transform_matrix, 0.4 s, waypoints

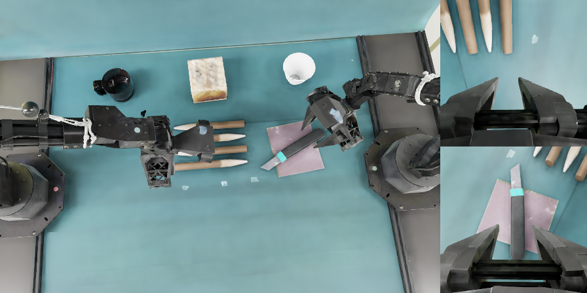R 85 -236 76, -25 51 -82, 89 45 1, 45. L 45 114 94, 0 -3 -100, -100 1 0, 28. Camera -184 -9 965, 28 -1 -96, -7 -100 -1
right matrix: -0.376 0.892 -0.252 0.085 0.732 0.453 0.510 -0.236 0.569 0.007 -0.823 0.076; gripper: 0.045
left matrix: -0.006 -1.000 0.000 0.045 -1.000 0.006 -0.025 0.114 0.025 0.000 -1.000 0.094; gripper: 0.028

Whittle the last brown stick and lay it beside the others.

right matrix: -0.389 0.888 -0.245 0.089 0.723 0.459 0.516 -0.232 0.571 0.024 -0.821 0.111; gripper: 0.046
left matrix: -0.004 -1.000 0.001 0.041 -1.000 0.003 -0.023 0.149 0.023 -0.001 -1.000 0.123; gripper: 0.029
